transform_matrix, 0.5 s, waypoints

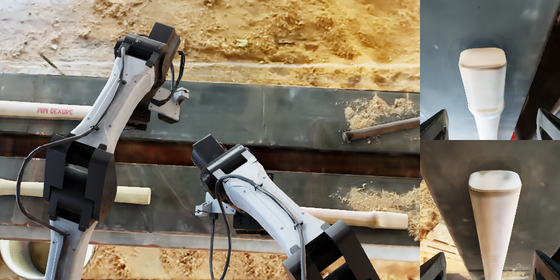R 254 -112 54, -1 -38 -93, 100 -1 -1, 67. L 448 184 51, -2 37 -93, -100 -1 2, 69. Camera 57 -16 1065, 32 2 -95, 6 -100 0
right matrix: 0.002 1.000 -0.009 0.254 0.925 -0.005 -0.379 -0.112 -0.379 -0.007 -0.925 0.054; gripper: 0.067
left matrix: 0.003 -1.000 -0.020 0.448 -0.929 -0.010 0.370 0.184 -0.371 0.018 -0.929 0.051; gripper: 0.069

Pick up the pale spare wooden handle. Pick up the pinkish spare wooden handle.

right matrix: 0.000 1.000 -0.003 0.259 0.926 -0.001 -0.377 -0.103 -0.377 -0.003 -0.926 0.018; gripper: 0.056
left matrix: 0.007 -1.000 -0.014 0.450 -0.928 -0.012 0.373 0.188 -0.373 0.011 -0.928 0.021; gripper: 0.058
